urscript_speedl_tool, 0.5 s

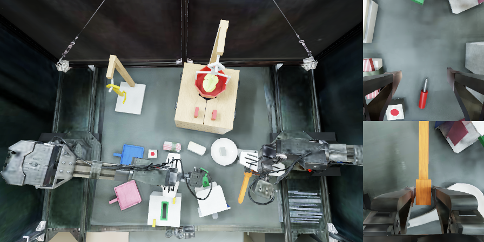R 247 754 -64, -13 92 -37, -95 -1 31, 21. L -41 802 -72, 13 99 -4, -13 -2 -99, 61. Camera 881, -2 98 17, 100 2 0

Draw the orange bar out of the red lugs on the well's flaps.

speedl(in_tool([-0.020, -0.040, 0.152, 0.21, -0.01, -0.49]), a=5) # right
rq_move(255) # right
speedl(in_tool([-0.012, -0.009, -0.018, 0.02, -0.19, 0.04]), a=5) # left
rq_move(0) # left
